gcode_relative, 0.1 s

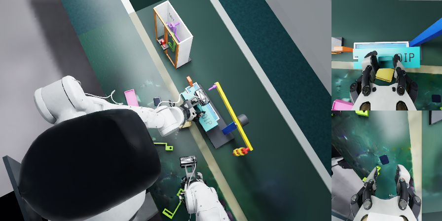R 269 -162 107, 8 24 -97, 95 -32 0, 50. L 444 100 140, 75 5 -66, 6 -100 -1, 41. Camera 187 -75 1213, 10 21 -97, 90 -45 0

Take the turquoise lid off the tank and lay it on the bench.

T1 G91 G1 X0.0 Y0.0 Z0.0 A0.0 B0.0 C0.0 S49.1
T2 G91 G1 X-11.1 Y4.9 Z1.0 A0.1 B-0.1 C-0.1 S32.5
